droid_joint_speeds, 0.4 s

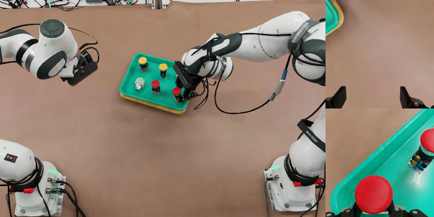R joints 15 25 29 -129 44 152 -113, 349 -80 61, -25 47 -84, 90 43 -3, 42. L joints -16 -22 -16 -153 7 138 104, 384 339 223, 19 9 -98, -63 78 -5, 79. Camera -242 -20 1168, 43 1 -90, -2 -100 -2

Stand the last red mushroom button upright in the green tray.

[0.01, -0.01, -0.01, -0.01, 0.01, 0.00, 0.01, 0.98, 0.00, 0.00, 0.00, 0.00, 0.00, 0.00, 0.00, 0.10]
